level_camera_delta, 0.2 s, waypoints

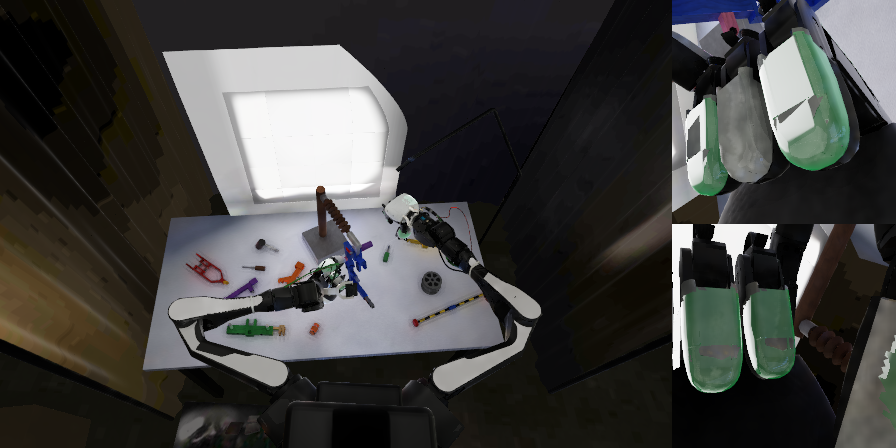R 199 1093 729, -53 84 -11, 45 18 -87, 36, tips 44 107 75, 49 46 80, 24 79 11, 36 79 -5, 51 78 -21. L 18 1038 574, 34 -2 94, 1 100 1, 0, tips 22 -88 63, 22 -60 66, 16 -78 7, 32 -76 -5, 50 -74 -17. Camera 1306, 0 83 56, 100 0 0

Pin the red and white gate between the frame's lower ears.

R510519509506498491506t500500500i500500500 Lt500500500i500500500
